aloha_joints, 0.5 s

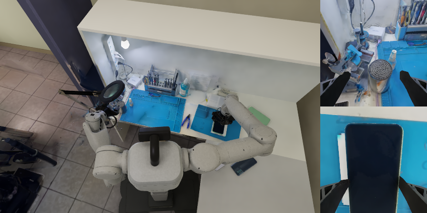R joints 8 -11 -33 -88 -37 -52 45, 352 -450 50, 0 0 -100, 36 93 0, 76. L joints 93 -82 -117 -119 27 51 -64, 465 294 163, 79 -23 -57, -29 -96 -2, 82. Camera -200 -25 1215, 52 0 -85, -4 -100 -2
[1.618, -1.439, -2.040, -2.078, 0.474, 0.898, -1.111, 1.00, 0.136, -0.196, -0.577, -1.540, -0.639, -0.911, 0.781, 0.93]

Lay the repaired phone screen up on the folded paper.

[1.618, -1.439, -2.040, -2.078, 0.474, 0.898, -1.111, 1.00, 0.070, -0.219, -0.598, -1.471, -0.715, -0.873, 0.658, 0.80]
